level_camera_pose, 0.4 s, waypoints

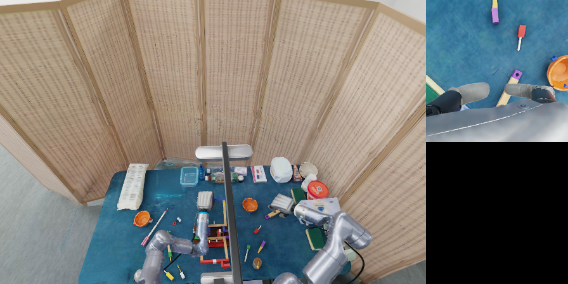R 340 1061 510, -5 99 -14, -77 5 64, 18, tips -10 101 114, -23 125 133, -28 81 85, -45 83 78, -63 85 73. L 5 1117 619, 47 78 42, -6 -45 89, 11, tips -6 95 114, 14 112 143, 16 84 79, 34 90 74, 51 88 66. Camera 1247, 0 72 69, 100 0 0
R585765378495599486423505564018t500500500i500500500m500500500r500500500l500500500 L501779405547578542494455589011t500500500i500500500m500500500r500500500l500500500

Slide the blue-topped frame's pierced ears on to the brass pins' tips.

R585765377495599486423505564024t500500499i500499500 L502784405547578541494456590000
